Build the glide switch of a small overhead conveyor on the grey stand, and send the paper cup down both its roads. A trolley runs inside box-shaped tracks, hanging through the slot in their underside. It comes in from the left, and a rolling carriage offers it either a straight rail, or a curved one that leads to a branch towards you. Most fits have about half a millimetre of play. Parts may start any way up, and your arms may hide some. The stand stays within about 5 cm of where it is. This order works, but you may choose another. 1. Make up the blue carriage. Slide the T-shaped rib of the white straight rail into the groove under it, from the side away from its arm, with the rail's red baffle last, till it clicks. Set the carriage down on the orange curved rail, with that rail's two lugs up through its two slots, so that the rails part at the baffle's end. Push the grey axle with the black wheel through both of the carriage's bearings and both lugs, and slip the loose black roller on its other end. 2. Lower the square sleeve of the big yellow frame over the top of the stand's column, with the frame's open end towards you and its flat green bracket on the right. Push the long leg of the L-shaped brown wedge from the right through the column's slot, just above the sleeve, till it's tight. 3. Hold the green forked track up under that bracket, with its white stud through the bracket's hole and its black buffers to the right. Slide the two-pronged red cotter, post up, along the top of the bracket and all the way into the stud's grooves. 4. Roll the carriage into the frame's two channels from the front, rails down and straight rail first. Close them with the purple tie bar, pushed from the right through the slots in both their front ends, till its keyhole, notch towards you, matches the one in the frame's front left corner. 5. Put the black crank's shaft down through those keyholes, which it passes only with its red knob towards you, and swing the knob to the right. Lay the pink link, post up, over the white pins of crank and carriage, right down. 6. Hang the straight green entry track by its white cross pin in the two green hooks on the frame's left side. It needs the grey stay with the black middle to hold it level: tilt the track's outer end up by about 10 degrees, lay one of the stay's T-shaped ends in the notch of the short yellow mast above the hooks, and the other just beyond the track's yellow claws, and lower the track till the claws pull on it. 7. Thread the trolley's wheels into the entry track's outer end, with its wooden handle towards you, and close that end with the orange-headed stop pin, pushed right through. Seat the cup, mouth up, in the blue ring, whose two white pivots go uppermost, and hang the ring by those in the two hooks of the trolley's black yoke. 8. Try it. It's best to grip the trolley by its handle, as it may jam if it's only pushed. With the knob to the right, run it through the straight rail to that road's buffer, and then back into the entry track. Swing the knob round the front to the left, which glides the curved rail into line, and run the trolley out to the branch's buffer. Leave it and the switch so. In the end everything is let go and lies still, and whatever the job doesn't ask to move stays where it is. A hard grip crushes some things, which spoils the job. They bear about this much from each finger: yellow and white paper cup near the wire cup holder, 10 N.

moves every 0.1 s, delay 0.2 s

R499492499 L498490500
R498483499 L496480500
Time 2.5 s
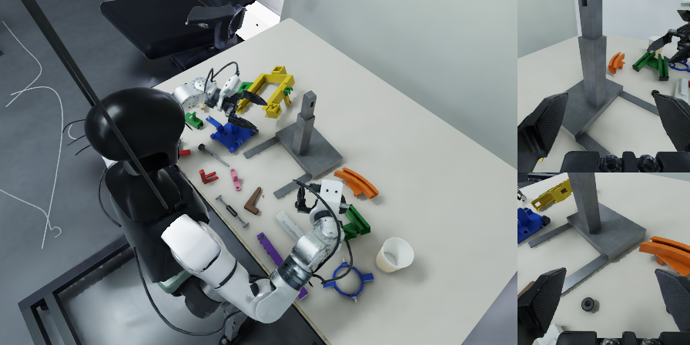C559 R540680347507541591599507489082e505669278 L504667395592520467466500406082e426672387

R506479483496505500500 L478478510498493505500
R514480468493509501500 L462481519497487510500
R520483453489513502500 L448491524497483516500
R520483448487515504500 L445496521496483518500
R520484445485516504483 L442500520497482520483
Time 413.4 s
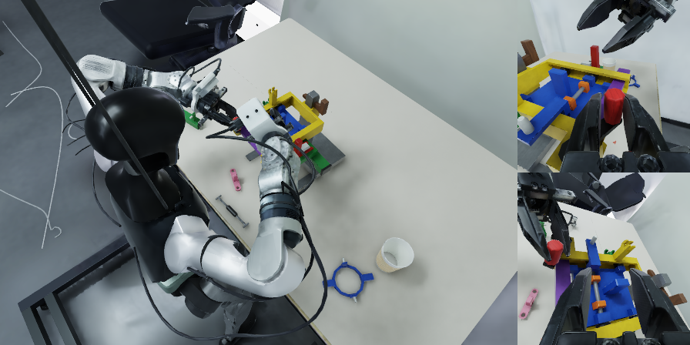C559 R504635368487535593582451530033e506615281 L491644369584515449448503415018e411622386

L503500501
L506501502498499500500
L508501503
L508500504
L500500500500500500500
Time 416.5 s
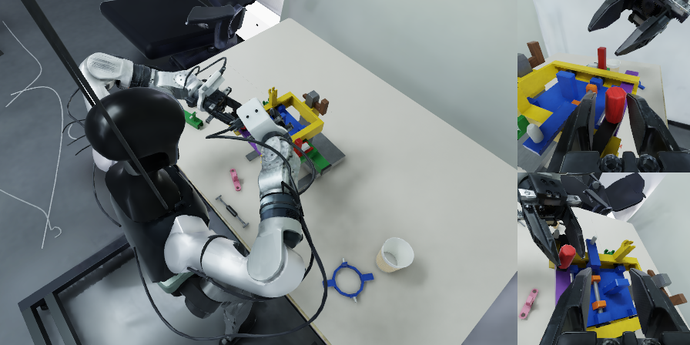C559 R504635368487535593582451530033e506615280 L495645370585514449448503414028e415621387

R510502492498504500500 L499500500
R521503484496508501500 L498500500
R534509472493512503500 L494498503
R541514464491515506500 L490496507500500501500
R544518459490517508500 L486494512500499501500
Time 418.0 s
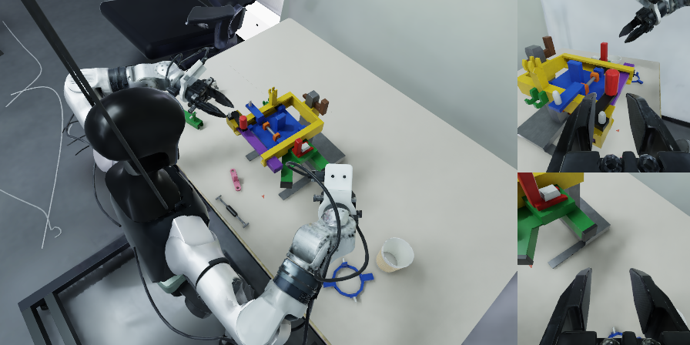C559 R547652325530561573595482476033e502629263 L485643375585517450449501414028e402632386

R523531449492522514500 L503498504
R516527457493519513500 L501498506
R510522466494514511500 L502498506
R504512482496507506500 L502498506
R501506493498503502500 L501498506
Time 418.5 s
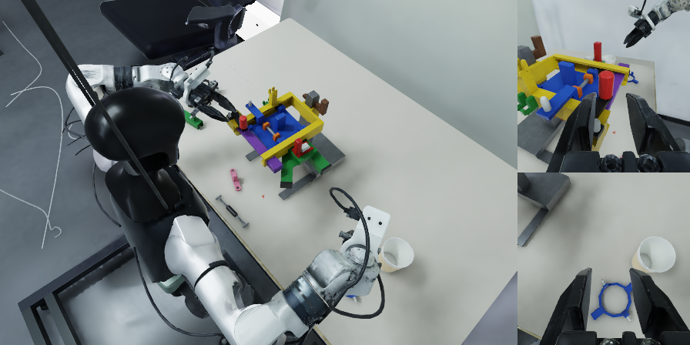C559 R556664305537574556586496449033e501631261 L486643374584517448447501415028e404629386

R499502500 L501498504
R498501501 L500499502
R498501502
R498500502
R499499502
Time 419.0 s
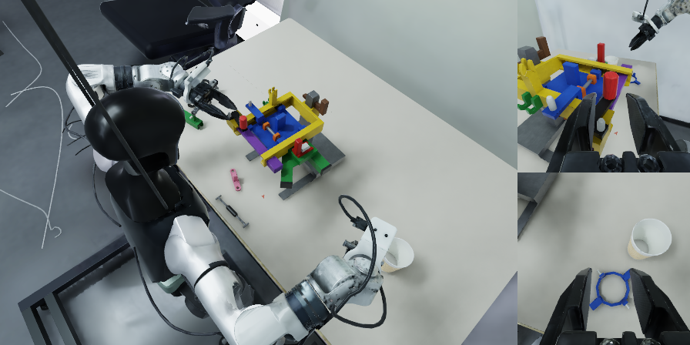C559 R556665303537575554584498446033e501631261 L486643375584516449448500414028e404629386

R499499502
hold
hold
hold
hold
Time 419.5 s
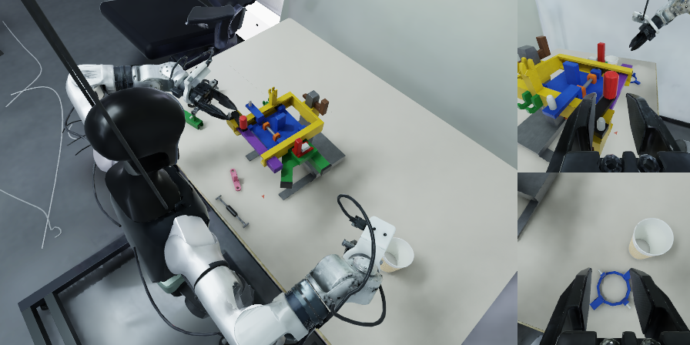C559 R556665303536576554585497447033e501631261 L486643375585516449448500414028e405629386

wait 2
L507499496501501499500
L512500493
L513499493500500498500
L511500496
L509501496
L508502494
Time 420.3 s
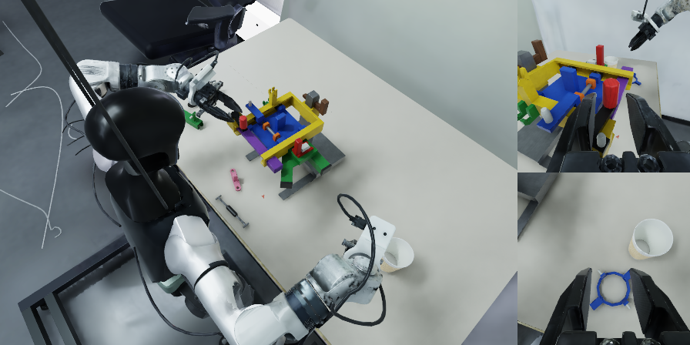C559 R556665303537576554585497447033e501631261 L490643373585516449448503415028e408626387

L507502494
L505502494
L505502495
L505501494
L503501494e503504503
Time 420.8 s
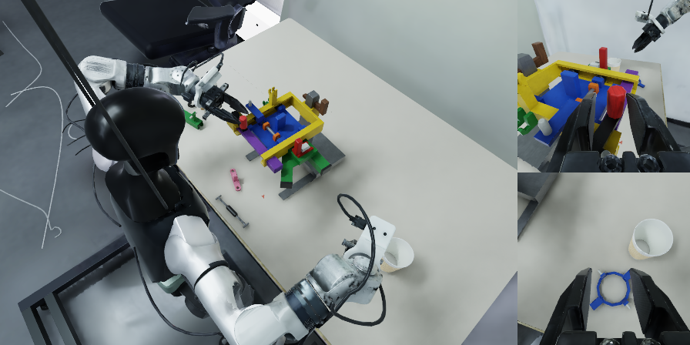C559 R556665303537576554585497447033e501631261 L493643372585516450449503414028e412624387

L501500496e499506503
L500499496500502499495
L500497495501502499495
L500499498500501500492
L500500499500500500492
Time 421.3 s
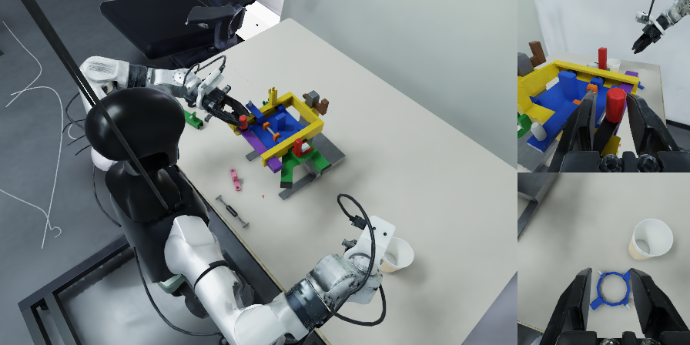C559 R556665303537576554585497447033e501631261 L494644371585515449448502414025e412625388

L500501499500501500492
L500500499500501500492
L500500499500501500492
L500500500500500500495
L500500500500500500495
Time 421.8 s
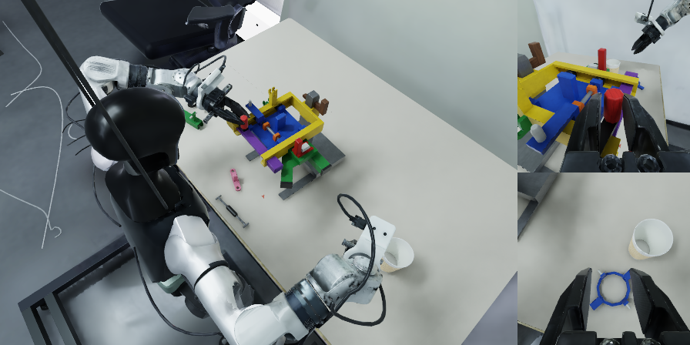C559 R556665303537576554585497447033e501631261 L494644371585515449448502414018e412625388

L500500500500500500506
hold
hold
hold
L500501500
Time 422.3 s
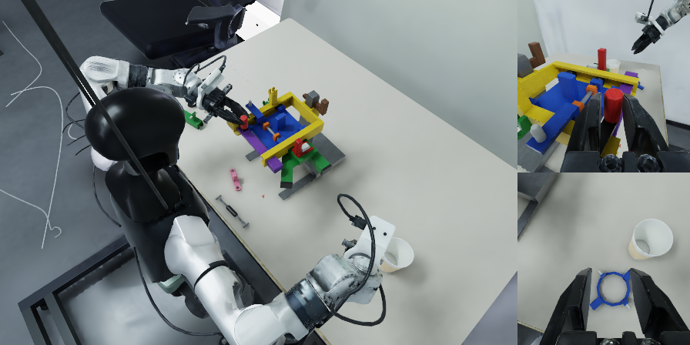C559 R556665303537576554585497447033e501631261 L494644371585515449448502414018e413625388

L500502500
L500502500
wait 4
L501502501
L502503503
L504502504500500502500
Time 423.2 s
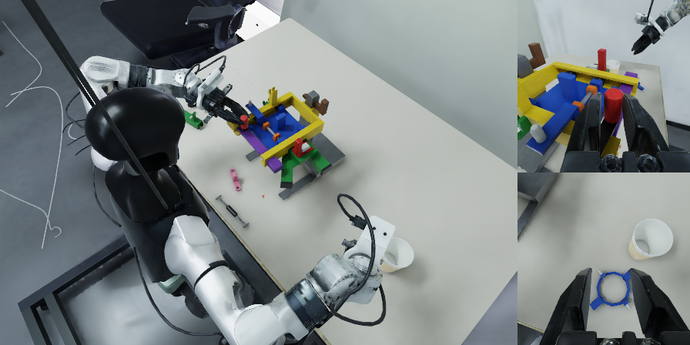C559 R556665303537576554585497447033e501631261 L494644371585514449448502414018e413625388

L504502504
L503502503
L501502502
L500500500500500500500
hold
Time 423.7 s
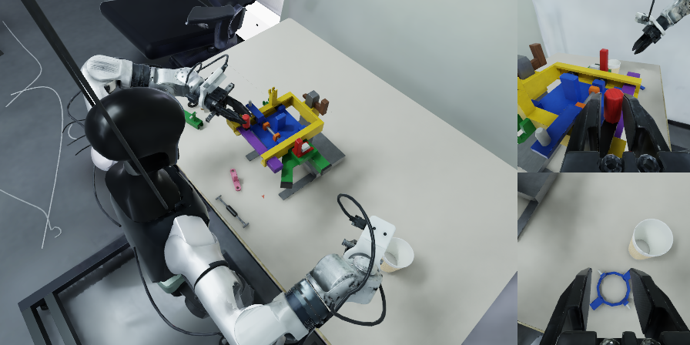C559 R556665303537576554585497447033e501631261 L495644371585515449448502415018e414624388

hold
hold
hold
L500500500
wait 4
L500500500500500500514
L500499500500500500512
L500499500500500499507
L500498500
L500498500
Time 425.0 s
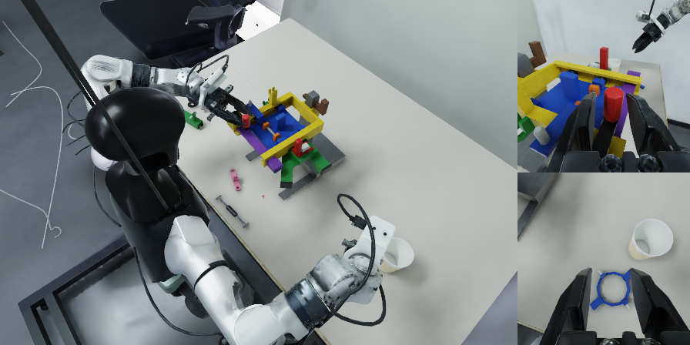C559 R556665303537576554585497447033e501631261 L495644371584516449448502415028e414624388

hold
hold
hold
hold
hold
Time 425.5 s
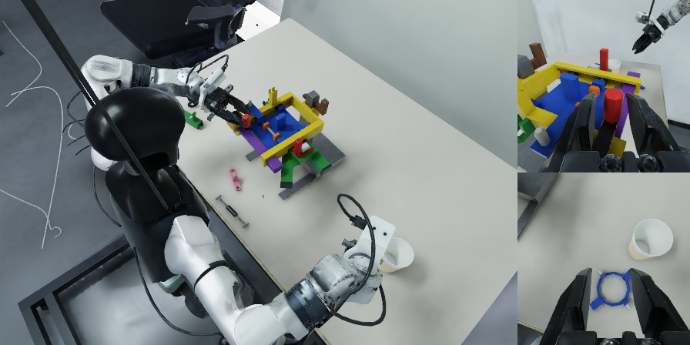C559 R556665303537576554585497447033e501631261 L495644371585515449448503415028e413624388

L499499501
L497499502
L492499505
L489499507
L484499509
L481500510
L488495519504495500500
L496490525507490499500
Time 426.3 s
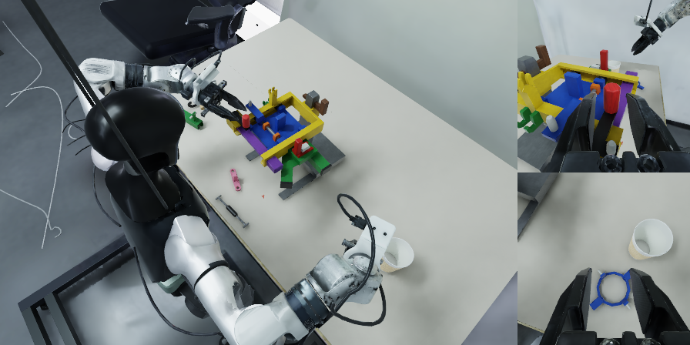C559 R556665303537576554585497447033e501631261 L490642375585513449448503415028e409626387

L502485532509486497500
L503482535509484495500
L501478540510481494500
L499474545511478492500
L494500545508478499500
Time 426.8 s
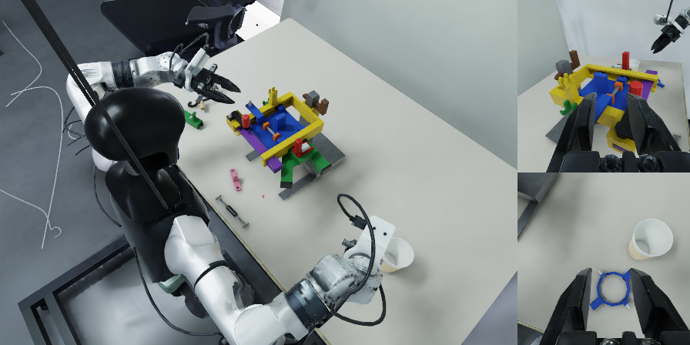C559 R556665303537576554585497447033e501631261 L489636386593513466464516408028e404630386

L491529542503479505500
L487551535500480510500
L485560528499482512500
L484563517499486512500
L483564511499487512500
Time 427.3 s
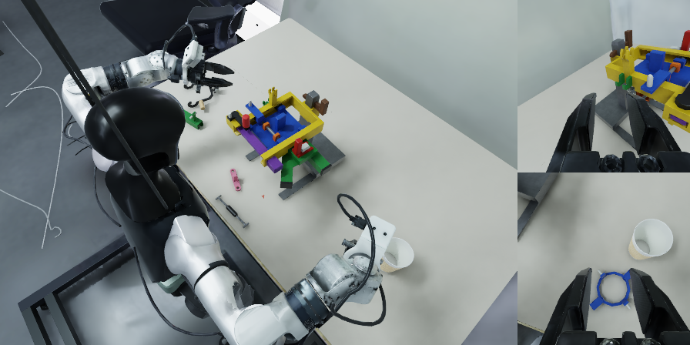C559 R556665303537576554585497447033e501631261 L484646405598520500496520402028e399634385

L482564503499488511500
L481564497498489510500
L482564487498491509500
L483563481497492508500
L484563469496493507500
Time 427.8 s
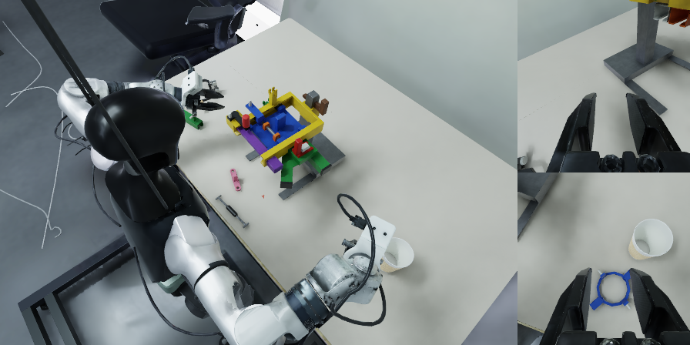C559 R556665303537576554585497447033e501631261 L476674409592535519513520403028e401636385

L487553465496493503500
L494532464497492495500
L505519453497498492500
L508510447496499492500
L517493442495504490500
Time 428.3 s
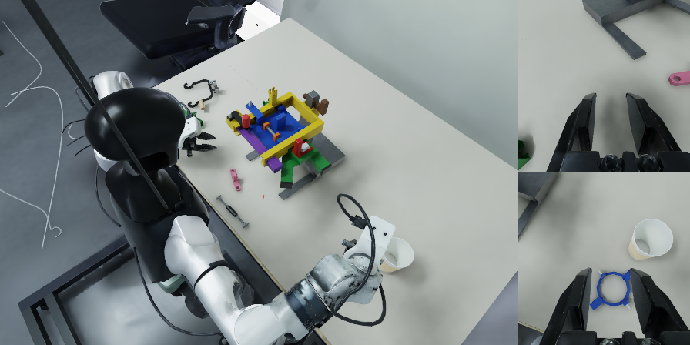C559 R556665303537576554585497447033e501631261 L468701390585548522519512403028e414639391

L517484463498504492500
L517481487502504492500e488505493
L510487497502503495500e495501497
L501497494
L501497494
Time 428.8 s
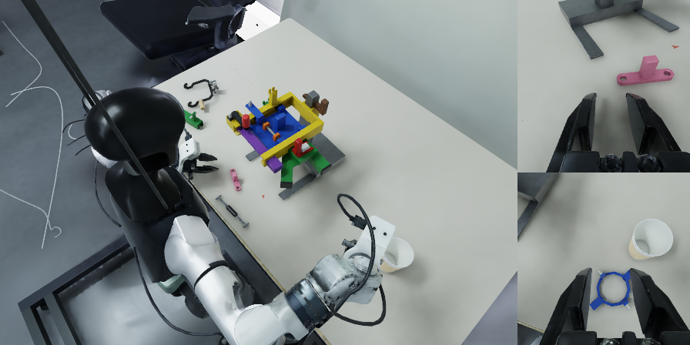C559 R556665303537576554585497447033e501631261 L472700377589542520519507402028e407648387

L498500493
L497501494
L498501496
L498501498
L499501499
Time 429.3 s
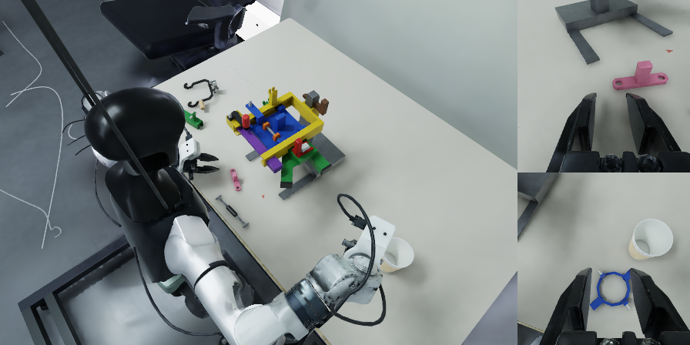C559 R556665303537576554585497447033e501631261 L473699376590541518517506402028e406648387

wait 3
Le500500500
L499500501501500501500e500499501
L498500501503501502500e501496501
L497500503504502503500e501494502
L496500504505502504500e502492503
L495501506506502505500e501490503
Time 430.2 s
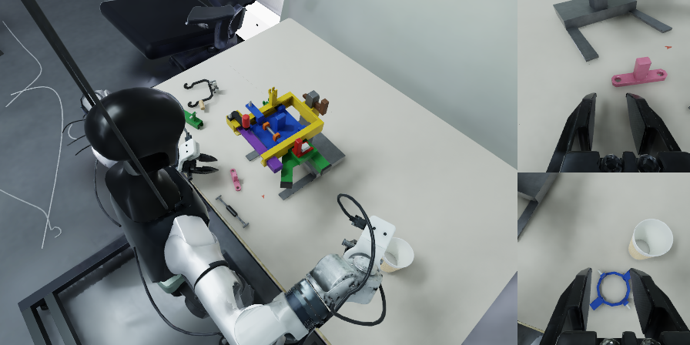C559 R556665303537576554585497447033e501631261 L472699376589542518515509402028e406647387

L493502507507502506500e501489503
L490502510508501507500e500487502
L488501512509501508500e499485501
L486501514509500509500e497484500
L484501516510499509500e496483499
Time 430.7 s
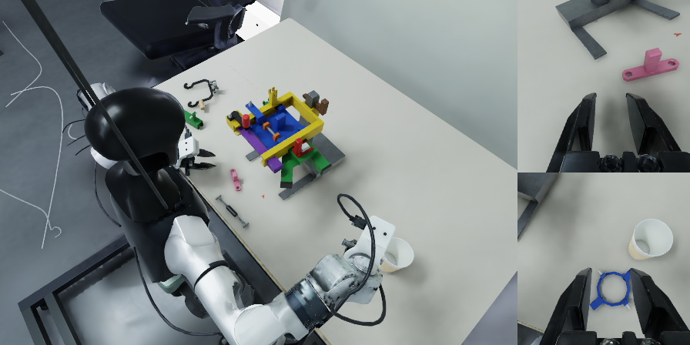C559 R556665303537576554585497447033e501631261 L469698380586547520511522403028e406642388

L483499518510497509500e495484497
L481499520510495509500e493484496
L479499520509493509500e490486494
L478497521509492507500e489488492
L479495522508490506500e487490491
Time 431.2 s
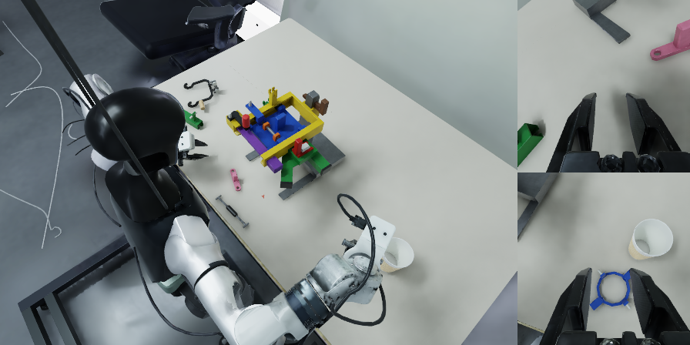C559 R556665303537576554585497447033e501631261 L462697389578553532511539408028e403635387

L481494520508490504500e485494489
L481496517506488503500e482498487
L476504512502486504500e480503486
L471515503496485506500e480507486
L475516498494486504500e483510487
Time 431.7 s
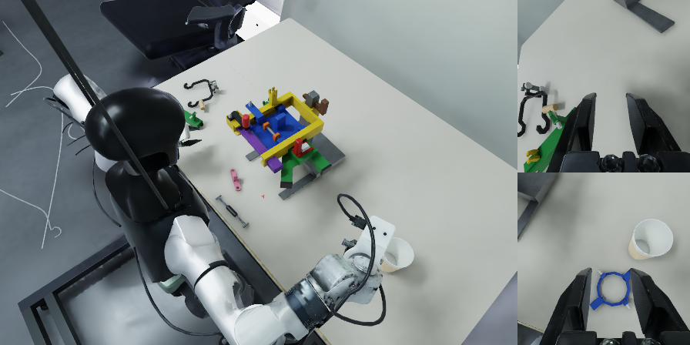C559 R556665303537576554585497447033e501631261 L457691399572547551524552418028e397633382

L486510497494488500500e485514488
L494510494493490498500e488517490
L500511489492492496500e490521492
L505513484490494495500e493524494
L510513480489496495500e496526495
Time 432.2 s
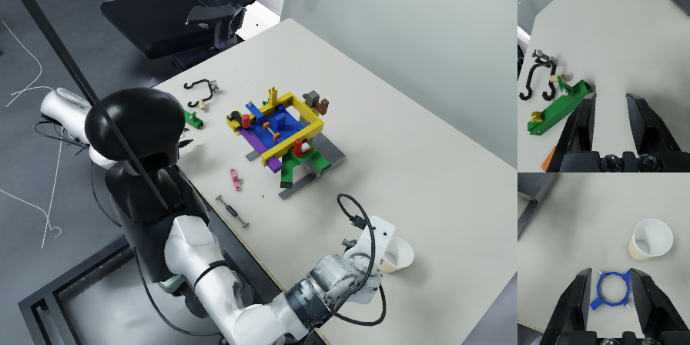C559 R556665303537576554585497447033e501631261 L452694399563549560541545420028e390639376

L515512477488498494500e499526497
L519510474488501494500e502527499
L522508471488503494500e505526501
L524505469489505494500e508525502
L525502468489507494500e510524503
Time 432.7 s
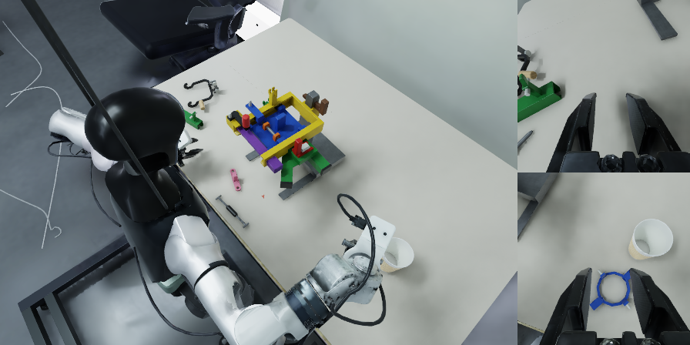C559 R556665303537576554585497447033e501631261 L461697390569548554548526416028e389652375

L525500468490508494500e511522504
L524498468491509494500e513519505
L522496469492509495500e513517505
L518496471493509496500e512514505
L516495474494509496500e512512504
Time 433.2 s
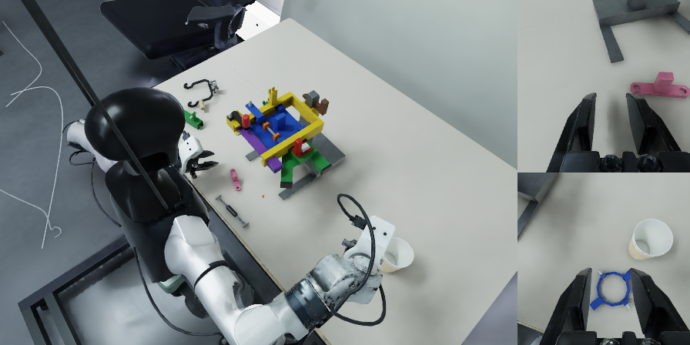C559 R556665303537576554585497447033e501631261 L473695377580545540541508409028e394662376

L513496477496508497500e510509504
L510496481497507498500e509507504
L506496485497506499500e507504503
L503498491498504500500e503501503
L501499495e502500502
